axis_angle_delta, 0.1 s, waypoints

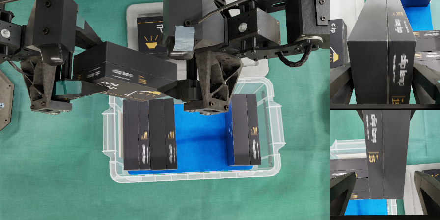R 0 17 325, 0 70 -72, 100 0 0, 64. L 2 109 291, 0 -70 -71, -100 0 1, 52. Camera -153 9 790, 18 1 -98, 1 -100 -1

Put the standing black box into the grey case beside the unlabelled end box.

right position: 0.3 0.8 -1.1; rotation: 0.99 -0.05 0.10 0.4; gripper: 6.5
left position: -0.1 -0.1 0.1; rotation: 0.59 0.66 0.46 0.4; gripper: 1.1
